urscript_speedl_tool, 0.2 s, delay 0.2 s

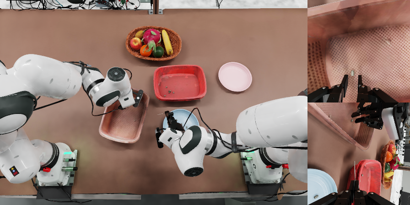R 66 913 280, -22 58 79, -16 -82 55, 4. L -153 1020 373, 0 100 0, -39 0 -92, 22. Camera 1049, 0 94 35, 100 0 0

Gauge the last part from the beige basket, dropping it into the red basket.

speedl(in_tool([0.000, 0.000, 0.000, 0.00, 0.00, 0.00]), a=5) # right
rq_move(255) # right
speedl(in_tool([-0.001, 0.002, 0.003, 0.00, 0.00, 0.00]), a=5) # left
rq_move(193) # left
